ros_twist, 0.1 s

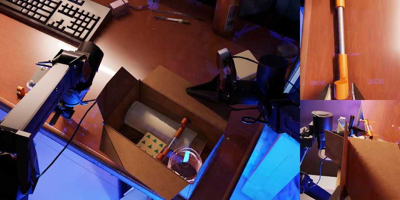R 467 -69 133, 8 99 -7, 17 -9 -98, 3. L 478 257 35, 15 41 -90, 92 -39 -2, 24. Camera -5 6 874, 52 3 -86, 2 -100 -2

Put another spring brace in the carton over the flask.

right_twist: {linear: {x: 0.000, y: 0.000, z: 0.000}, angular: {x: 0.00, y: 0.00, z: 0.00}}
right_gripper: {position: 0.000}
left_twist: {linear: {x: 0.003, y: -0.004, z: 0.002}, angular: {x: 0.00, y: 0.00, z: 0.00}}
left_gripper: {position: 0.024}
